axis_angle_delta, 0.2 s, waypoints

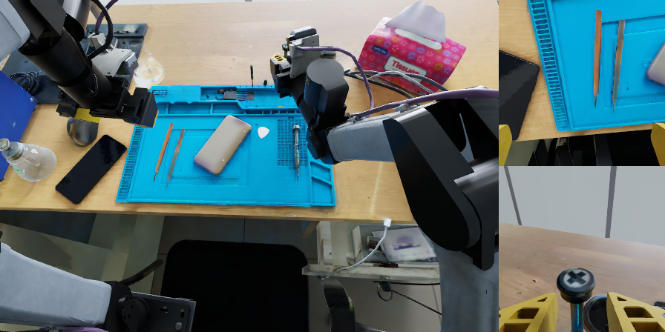R 543 31 106, 90 42 -7, 42 -91 0, 29. L 325 314 149, 7 0 -100, -2 -100 0, 93. Camera 79 17 552, 40 12 -91, 13 -99 -7

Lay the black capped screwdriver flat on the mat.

right position: -0.1 0.1 -3.0; rotation: -0.53 0.83 0.14 3.5; gripper: 2.9
left position: 0.0 0.0 0.0
